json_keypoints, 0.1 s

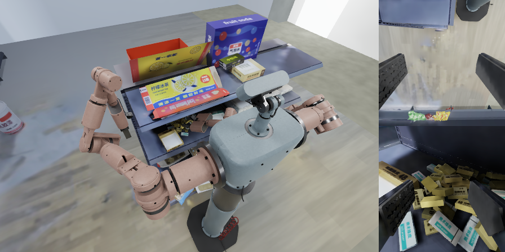R 521 22 76, 75 49 -45, 57 -82 6, 64. L 423 408 305, -2 -2 -100, -100 -6 2, 82. Camera -227 369 1003, 58 -29 -76, -45 -89 0
{"right": {"points": [431.8, -36.7, 130.7, 497.4, 56.0, 73.8, 545.1, -12.6, 78.5]}, "left": {"points": [424.7, 409.5, 424.9, 372.1, 404.8, 305.8, 473.7, 410.6, 304.1]}}

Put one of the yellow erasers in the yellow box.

{"right": {"points": [418.1, -20.4, 107.6, 493.8, 62.5, 52.4, 532.1, 4.0, 62.1]}, "left": {"points": [424.6, 409.5, 424.9, 372.5, 404.9, 305.7, 473.3, 410.5, 304.2]}}
